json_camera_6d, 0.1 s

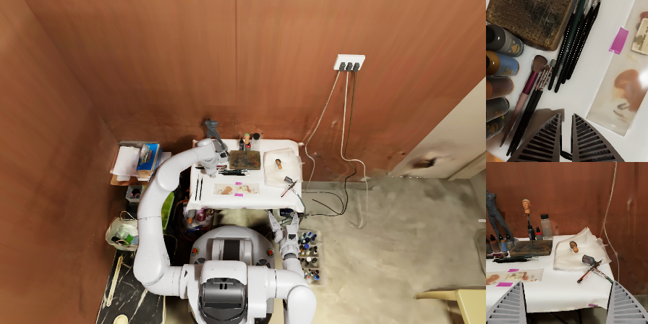R 193 254 1300, -1 -59 81, 100 4 5, 119. L -171 76 1530, 0 43 90, 38 84 -40, 14. Camera 1391, 2 -52 -85
{"right": {"position": [0.193, 0.254, 1.300], "rotation": [0.065, -0.806, -0.588, 0.998, 0.044, 0.050], "gripper": 0.119}, "left": {"position": [-0.171, 0.076, 1.530], "rotation": [0.925, -0.344, 0.159, 0.379, 0.836, -0.398], "gripper": 0.014}}

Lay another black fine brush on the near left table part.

{"right": {"position": [0.193, 0.254, 1.300], "rotation": [0.065, -0.806, -0.588, 0.998, 0.044, 0.050], "gripper": 0.119}, "left": {"position": [-0.149, 0.057, 1.547], "rotation": [0.992, -0.124, 0.032, 0.126, 0.896, -0.426], "gripper": 0.015}}
